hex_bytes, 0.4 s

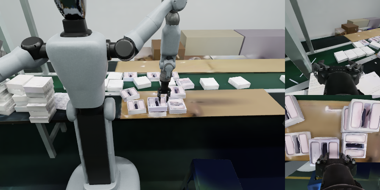R 147 774 1055, -1 100 0, 100 1 5, 42. L -775 531 1175, 29 58 76, 93 1 -36, 102. Camera 842, 0 56 83, 100 0 0

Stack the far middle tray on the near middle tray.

80080385C800800800FFF800800800800800800000
